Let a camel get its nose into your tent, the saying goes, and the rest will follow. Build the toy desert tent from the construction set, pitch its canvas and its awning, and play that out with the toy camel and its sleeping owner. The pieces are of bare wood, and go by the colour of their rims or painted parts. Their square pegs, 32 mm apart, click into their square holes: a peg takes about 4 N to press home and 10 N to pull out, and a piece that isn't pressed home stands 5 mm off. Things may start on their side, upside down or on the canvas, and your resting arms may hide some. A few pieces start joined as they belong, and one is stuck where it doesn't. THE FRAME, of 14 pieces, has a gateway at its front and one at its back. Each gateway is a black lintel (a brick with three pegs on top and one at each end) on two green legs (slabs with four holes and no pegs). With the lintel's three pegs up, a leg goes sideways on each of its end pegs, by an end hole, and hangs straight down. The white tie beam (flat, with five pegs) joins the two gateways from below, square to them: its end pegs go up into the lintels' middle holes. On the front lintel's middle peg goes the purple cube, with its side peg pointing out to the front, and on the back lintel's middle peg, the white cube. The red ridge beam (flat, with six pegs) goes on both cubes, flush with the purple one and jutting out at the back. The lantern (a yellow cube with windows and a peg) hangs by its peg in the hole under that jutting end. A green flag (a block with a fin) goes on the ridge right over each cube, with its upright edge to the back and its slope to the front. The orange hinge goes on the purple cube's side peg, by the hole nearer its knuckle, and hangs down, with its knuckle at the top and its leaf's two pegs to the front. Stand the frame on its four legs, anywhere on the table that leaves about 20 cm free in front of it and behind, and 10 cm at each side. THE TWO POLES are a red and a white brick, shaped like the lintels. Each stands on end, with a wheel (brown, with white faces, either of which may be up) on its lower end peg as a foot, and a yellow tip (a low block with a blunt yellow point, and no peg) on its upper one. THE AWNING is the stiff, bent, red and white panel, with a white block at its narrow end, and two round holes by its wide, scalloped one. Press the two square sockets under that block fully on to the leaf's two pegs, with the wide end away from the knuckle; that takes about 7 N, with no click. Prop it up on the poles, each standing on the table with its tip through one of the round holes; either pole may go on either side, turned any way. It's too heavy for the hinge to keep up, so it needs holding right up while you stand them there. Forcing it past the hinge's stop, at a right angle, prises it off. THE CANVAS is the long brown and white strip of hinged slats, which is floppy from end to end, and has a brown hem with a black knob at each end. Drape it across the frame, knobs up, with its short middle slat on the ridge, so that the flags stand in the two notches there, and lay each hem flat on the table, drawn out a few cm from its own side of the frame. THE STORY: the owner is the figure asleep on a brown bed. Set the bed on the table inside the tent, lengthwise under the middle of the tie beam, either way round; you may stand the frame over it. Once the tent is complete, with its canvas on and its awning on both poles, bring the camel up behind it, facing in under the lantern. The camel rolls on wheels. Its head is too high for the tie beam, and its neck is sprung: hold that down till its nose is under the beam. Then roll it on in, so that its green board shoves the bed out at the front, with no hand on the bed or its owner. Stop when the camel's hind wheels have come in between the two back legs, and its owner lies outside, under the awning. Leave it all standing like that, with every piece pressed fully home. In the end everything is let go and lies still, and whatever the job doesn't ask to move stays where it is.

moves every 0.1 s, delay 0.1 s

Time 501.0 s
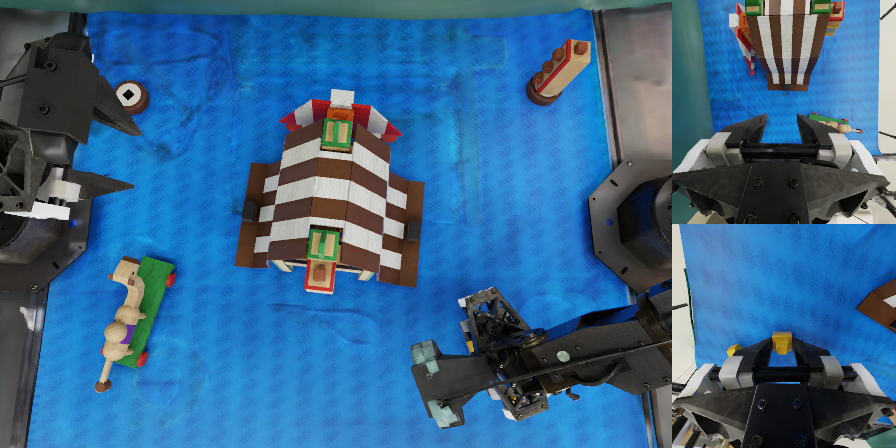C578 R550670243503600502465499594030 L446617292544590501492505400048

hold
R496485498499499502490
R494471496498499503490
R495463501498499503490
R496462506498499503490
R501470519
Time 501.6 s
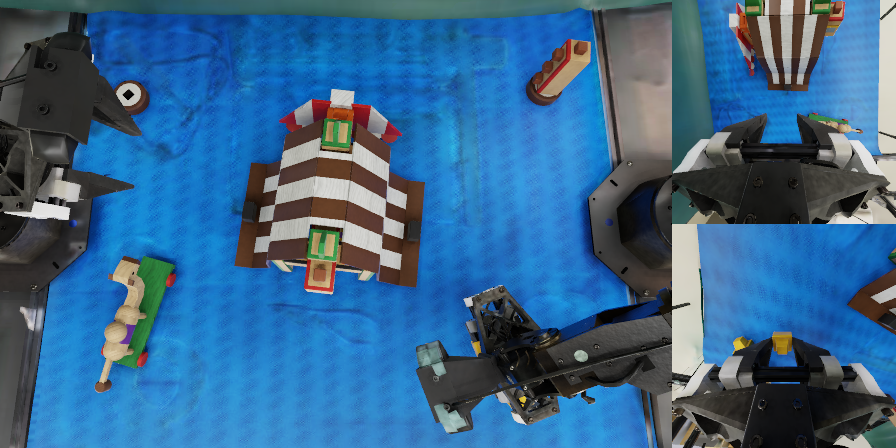C578 R551662244502600502463499593030 L446617292544590501492505400048

R505477531500500501490
R509483537
R511486540
R511487540
R512487542
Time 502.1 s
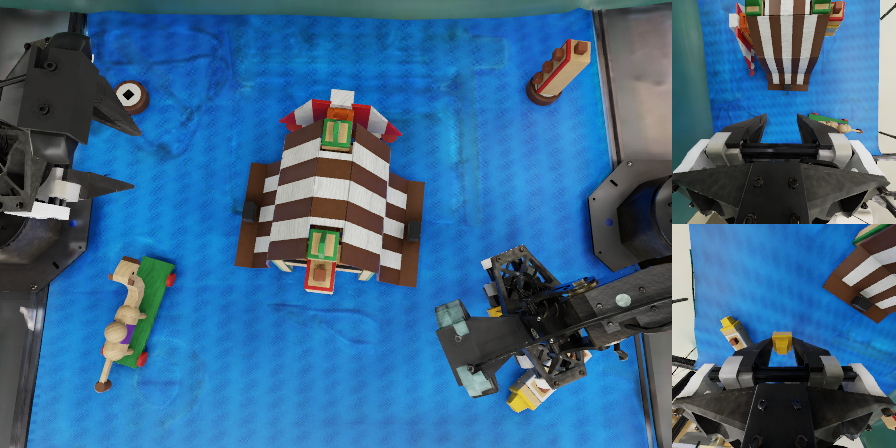C578 R554654257501600501463499593030 L446617292544590501492505400048

R508491529
R508491529500503501490
R510490533500503501490
R511488540500505502490
R508492528500504501490
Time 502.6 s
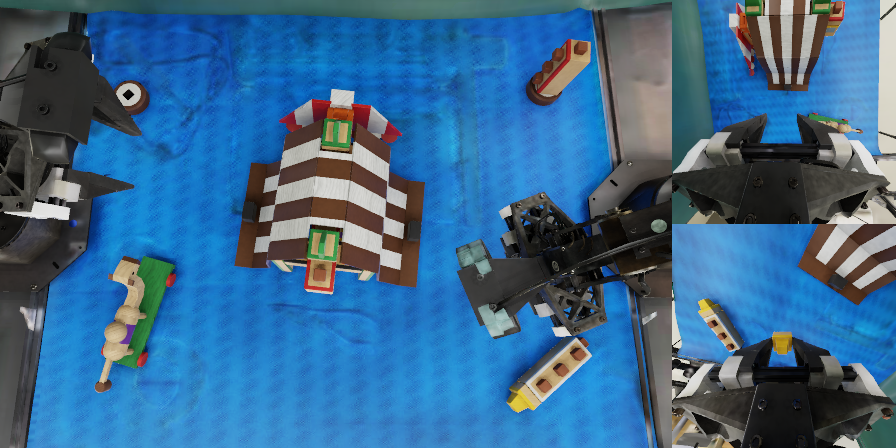C578 R558649271499600501465499594030 L446617292544590501492505400048

R509492528500505501490
R511491532500505501490
R512489540501507502490
R509493528500506501490
R509493527501506502490
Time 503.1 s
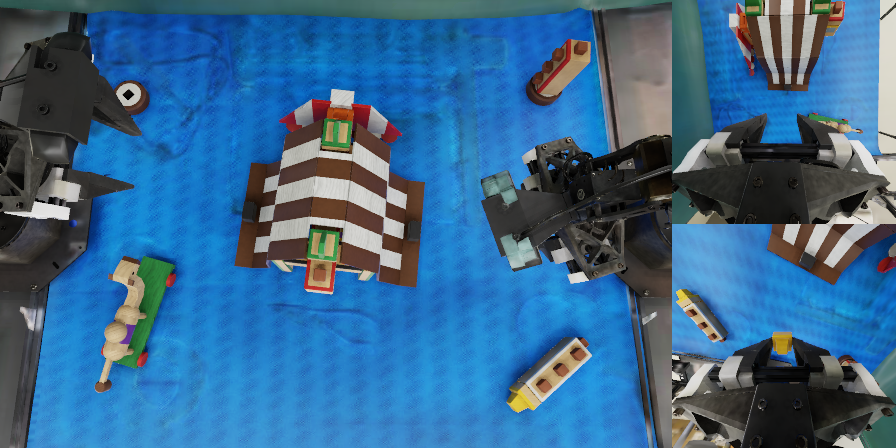C578 R562645284496600501473498596030 L446617292544590501492505400048

R511492531501507502490
R513490538501510502490
R513489540501511502490
R511487540502511502490
R510487539502510501490
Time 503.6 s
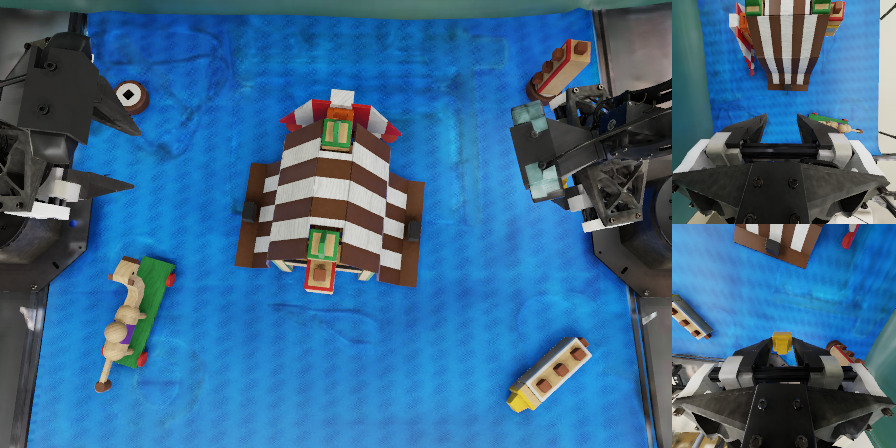C578 R567640298492600504485495599030 L446617292544590501492505400048

R510486539502510501490
R509484540502510501490
R510484540502511500490
R510486541501510499490
R510487542500509498490
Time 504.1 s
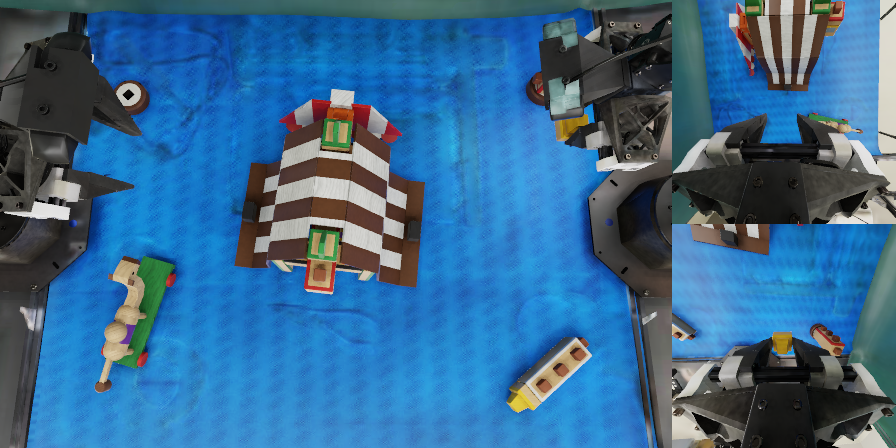C578 R572635314493599508499492600030 L446617292544590501492505400048

R511488542500509498490
R511487542500508498490
R511486542500507498490
R511485542500506498490
R507489529500504499490
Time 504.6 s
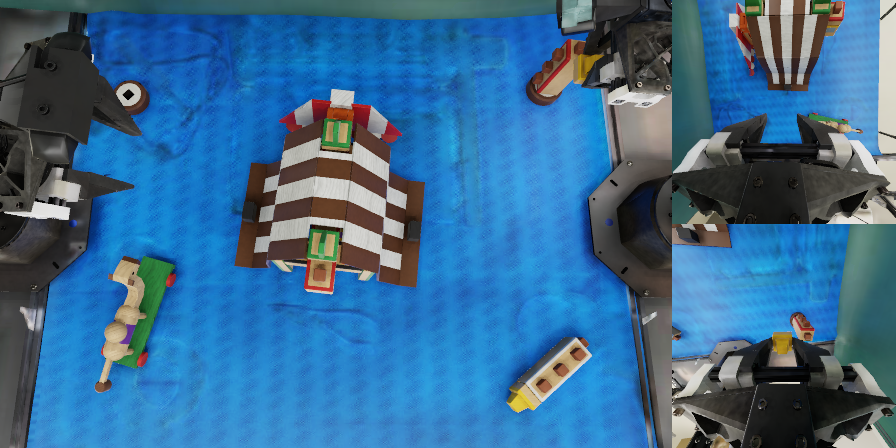C578 R577631331497600508509492599030 L446617292544590501492505400048

R507493527500503499490
R507495526500502499490
R508497526499503500490
R506504518
R503509511
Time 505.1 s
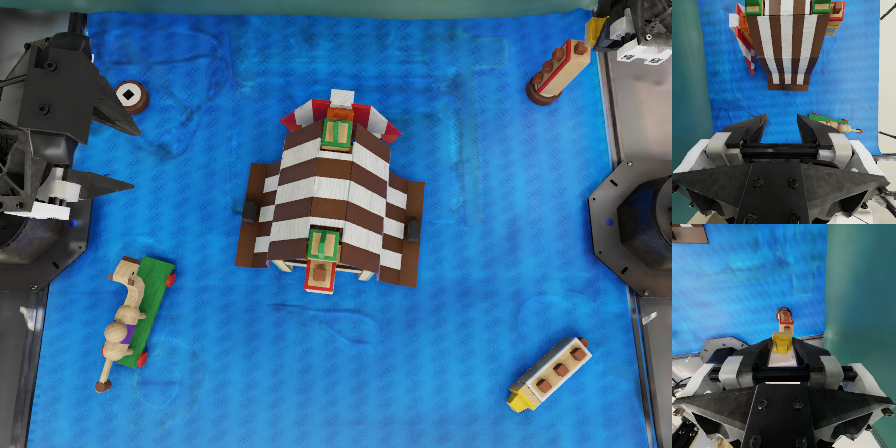C578 R581630340499600507512493599030 L446617292544590501492505400048

R501511506
R502509503499501499490
R502509502
R501510502498501499490
R501511502497501499490
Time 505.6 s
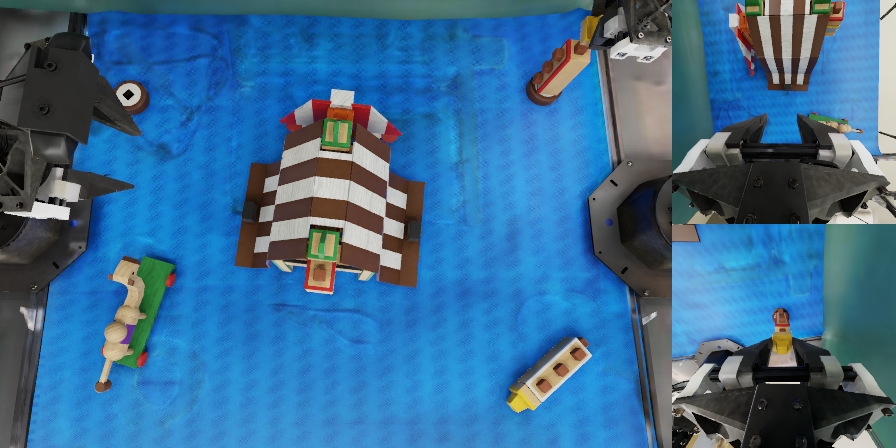C578 R580633341499600507511493599030 L446617292544590501492505400048

R502511501497501498490
R502511501497501499490
R502508501
R502505501
R502503501
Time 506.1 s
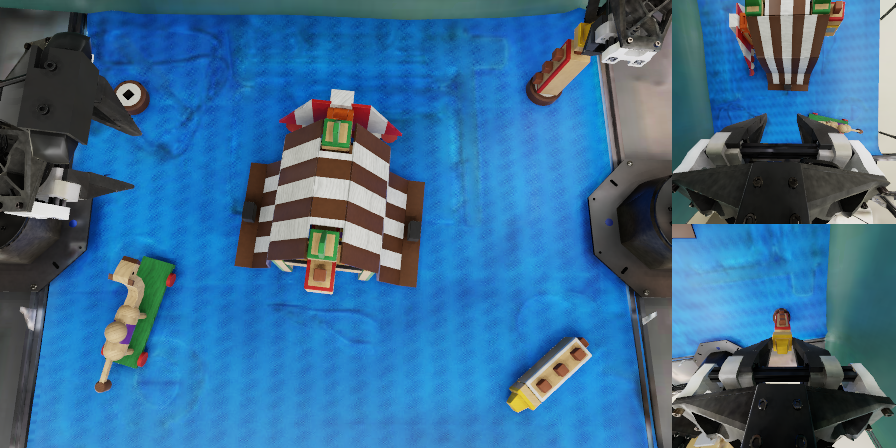C578 R580636341501600505511495599030 L446617292544590501492505400048

R502502501
R502502501
R502502501
R502502501
R502502501
R502502501
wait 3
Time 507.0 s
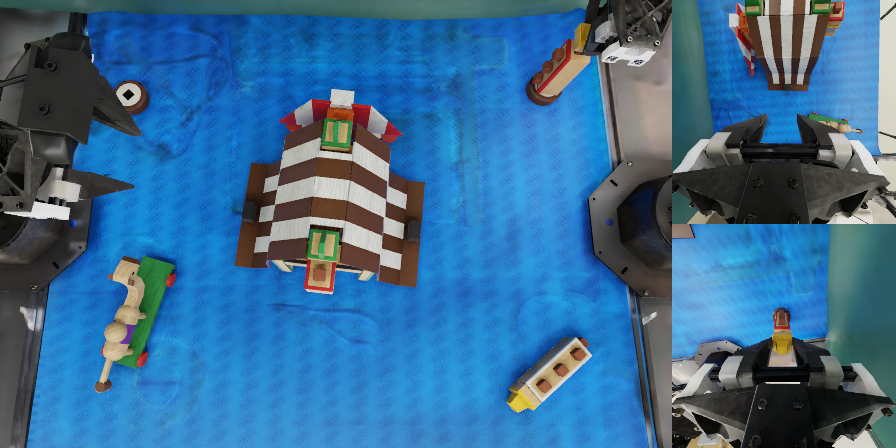C578 R581637342501600504512496599030 L446617292544590501492505400048

hold
R500503500499500499490
R499506501498500498490
R499505501
R499505500498500499490
R499505500
R499505500499500499490
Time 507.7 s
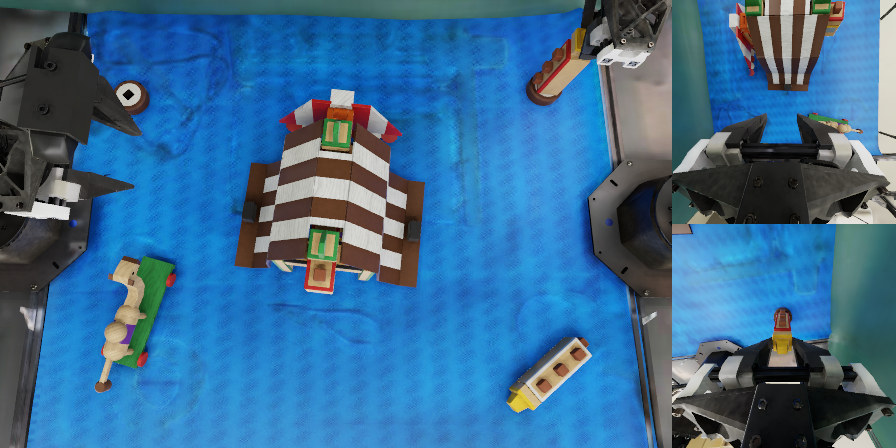C578 R581639342503600501512498599030 L446617292544590501492505400048

R500504499498500499490
R500502500
hold
hold
hold
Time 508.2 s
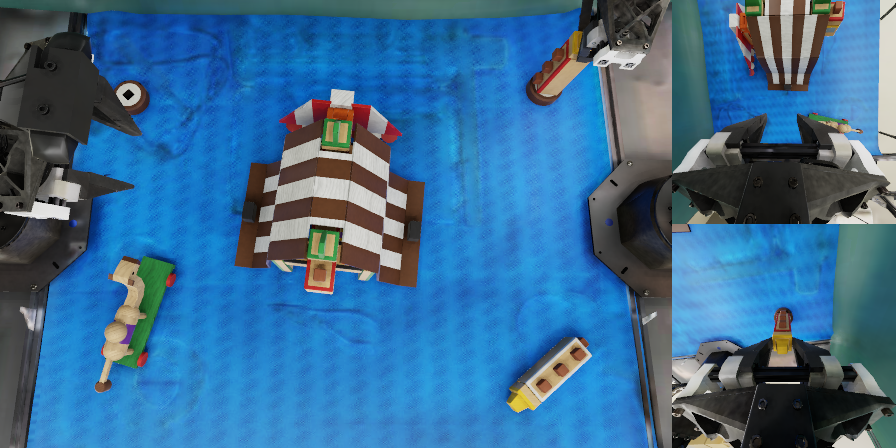C578 R581641342503600500512500599030 L446617292544590501492505400048

hold
R500502500
R500505500
R501507497499500499490
R502509496498500498490
R502509495497500498490
R503509495497500498490
R503509495498500498490
R503509495498500498490
R503509495497500498490
R503509495497500498490
R501504498499500499490
R499500500501500500490
R500500500
R500500499
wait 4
R500500500500500500530
R500500499500500500530
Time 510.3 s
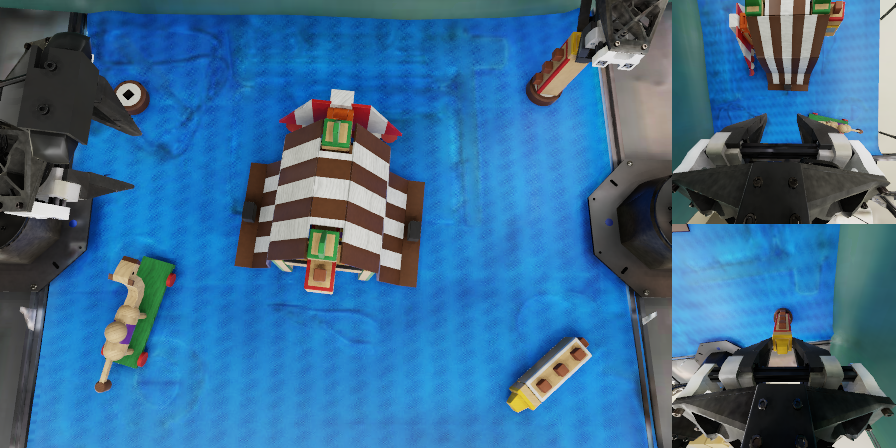C578 R581641342503600500512500599034 L446617292544590501492505400048

R499500500500500500525
R499500500500500500506
R499500500
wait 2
R499483501502500501500
R498467502503500502500
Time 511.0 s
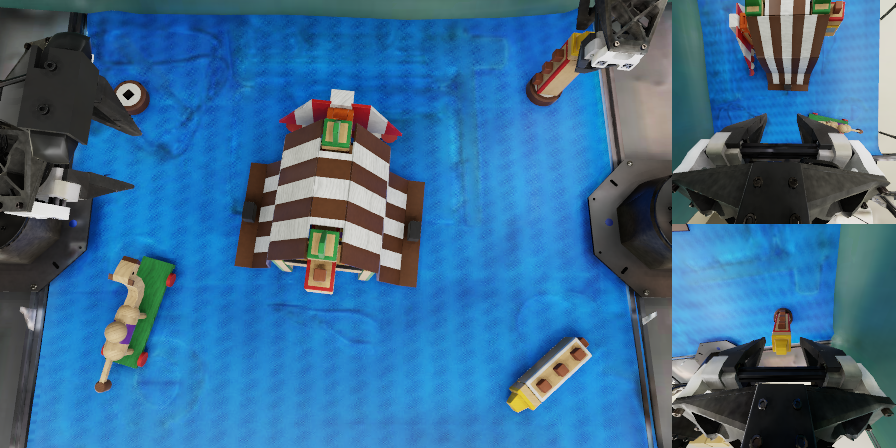C578 R581641341504600499512500599059 L446617292544590501492505400048

R496457495504499502500
R495458486504499503500
R493472473503498503500
R493485464501496502500
R493495459500496501500
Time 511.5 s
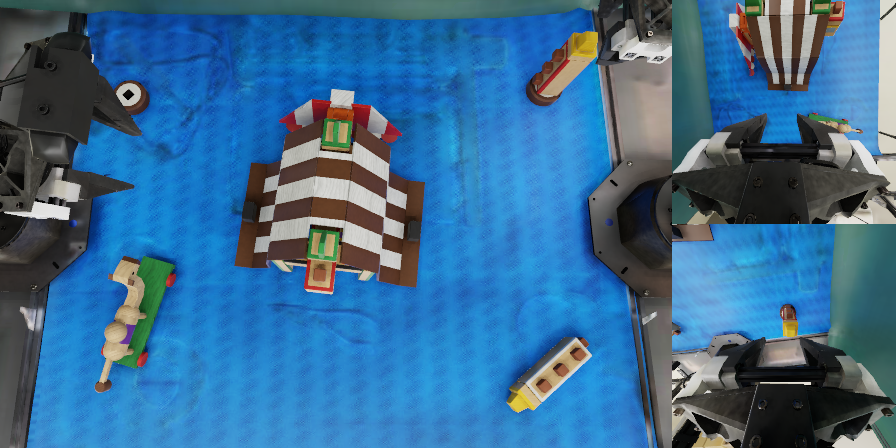C578 R580628334502600503511497599059 L446617292544590501492505400048

R496499470499497500500
R496501470499495500500
R496504465498494500500
R494504458498492500500
R495503469498494500500
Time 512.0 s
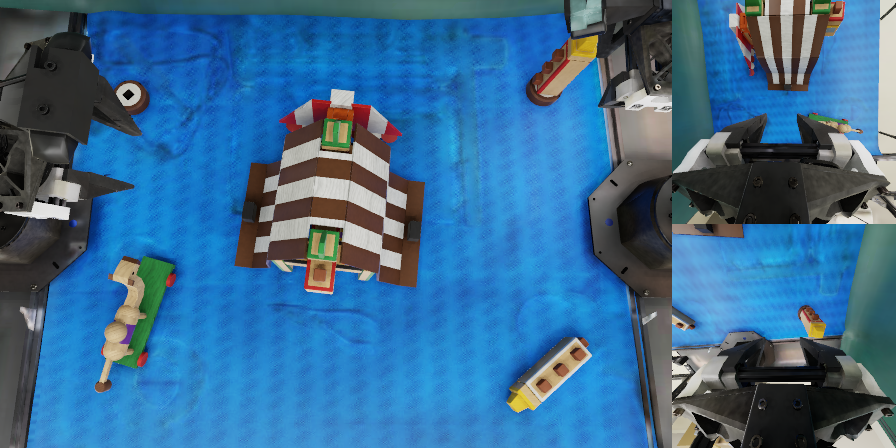C578 R578628319502600501504499600059 L446617292544590501492505400048

R496504470498493499500
R497505466498491498500
R495506460498489498500
R495507459497487496500
R496510458497486494500
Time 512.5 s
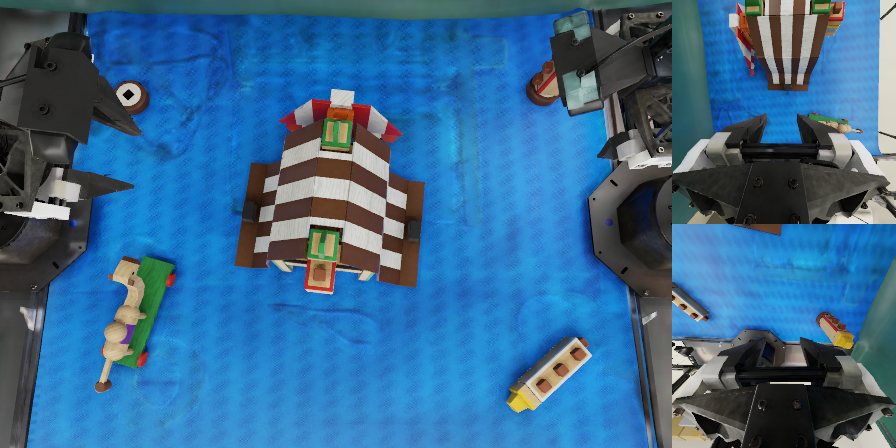C578 R576630304504600499490501599059 L446617292544590501492505400048

R497509464497487494500
R495508463498486493500
R494506462498486492500
R495505467499487493500
R494504467500487493500
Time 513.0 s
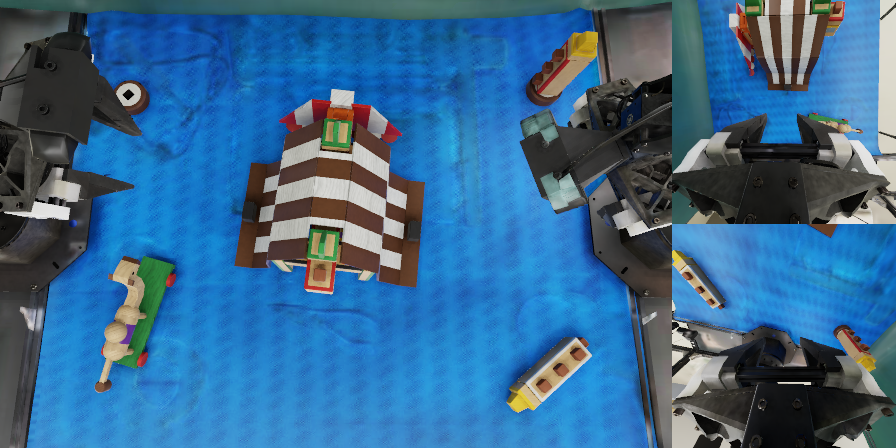C578 R574634288516599498470506595059 L446617292544590501492505400048

R493504464501487493500
R494503467501487493500
R494504465502488493500
R493505463503488492500
R493505462503488493500
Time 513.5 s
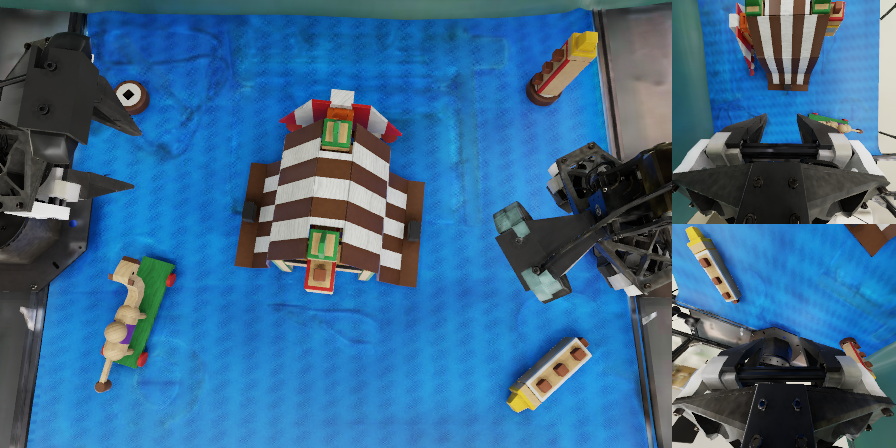C578 R572637274527596505454508589059 L446617292544590501492505400048

R494505461503489493500
R494506460504491494500
R493506458505491494500
R495503470504493496500
R496504470504494497500
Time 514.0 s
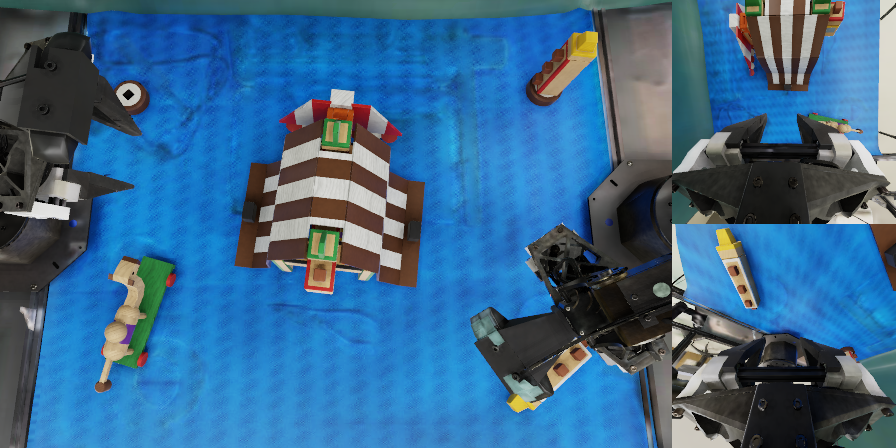C578 R571641258536592516442508581059 L446617292544590501492505400048

R495506466504495498500
R494508459505494497500
R496505469503495498500
R497506470504497499500
R496508467505498499500
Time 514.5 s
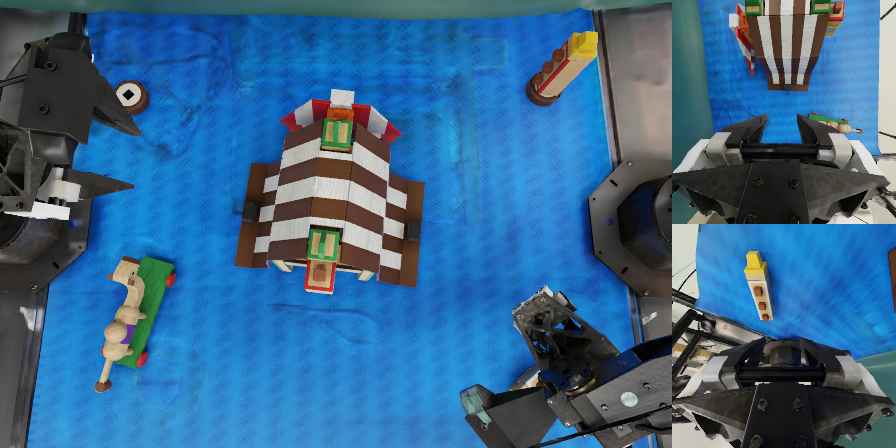C578 R569645246539589525439505579059 L446617292544590501492505400048

R497509464505497499500
R498505473503498500500
R499507481502499500500
R499509484502499500500
R499510485
